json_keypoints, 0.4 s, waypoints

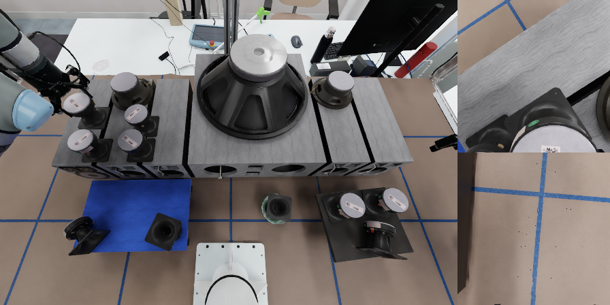R 443 -808 186, 0 -3 -100, 7 -100 3, 88. L 535 480 331, 1 0 -100, 87 -50 0, 82. Camera 165 11 811, 39 -1 -92, -1 -100 1
{"right": {"points": [442.6, -804.6, 306.4, 439.4, -754.7, 184.8, 446.5, -861.9, 188.1]}, "left": {"points": [533.9, 479.7, 451.0, 578.7, 454.7, 331.3, 490.8, 505.4, 330.8]}}

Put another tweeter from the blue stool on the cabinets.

{"right": {"points": [442.6, -804.6, 306.4, 439.4, -754.7, 184.8, 446.5, -862.0, 188.2]}, "left": {"points": [533.2, 480.0, 412.8, 560.2, 465.4, 292.8, 507.0, 495.9, 292.8]}}
